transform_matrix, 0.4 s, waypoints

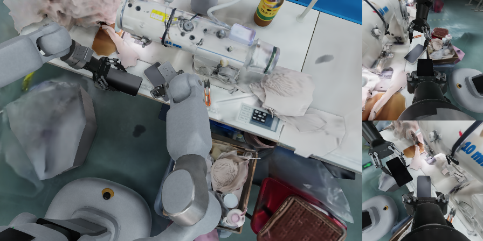R 655 -155 52, 23 34 -91, 82 -57 0, 92. L 608 -7 46, 0 -60 -80, -100 0 -1, 76. Camera 381 -317 1211, 14 5 -99, 33 -94 0
right matrix: 0.516 0.824 0.233 0.655 0.751 -0.566 0.339 -0.155 0.412 0.000 -0.911 0.052; gripper: 0.092
left matrix: -0.008 -1.000 0.005 0.608 -0.797 0.004 -0.604 -0.007 0.604 -0.009 -0.797 0.046; gripper: 0.076

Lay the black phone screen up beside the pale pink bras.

right matrix: 0.517 0.825 0.230 0.669 0.751 -0.565 0.342 -0.132 0.412 -0.004 -0.911 0.018
left matrix: -0.002 -1.000 0.006 0.608 -0.798 -0.002 -0.603 -0.013 0.603 -0.006 -0.798 0.019; gripper: 0.035
